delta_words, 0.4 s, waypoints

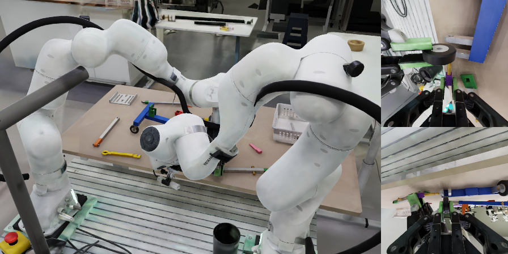R 19 767 940, 38 70 60, -85 0 53, 12. L 99 801 917, -11 85 -51, 45 50 74, 13. Camera 829, 0 55 83, 100 0 0

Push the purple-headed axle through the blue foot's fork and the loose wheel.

R left 2 down 7 near 3 tipaway 0 close 12 L down 1 near 1 tipaway 0 close 13
